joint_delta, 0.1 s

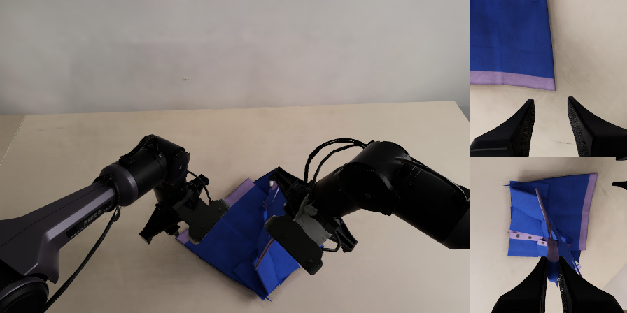R joints 33 82 -69 3 63 -97, 241 -85 208, 23 21 -95, 67 67 31, 11. L joints -34 102 -74 1 66 100, 289 126 110, -1 0 -100, -75 66 1, 38. Camera 9 28 704, 60 -3 -80, -5 -100 0

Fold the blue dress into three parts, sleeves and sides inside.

R499495504501504498489 L497500497502504496499
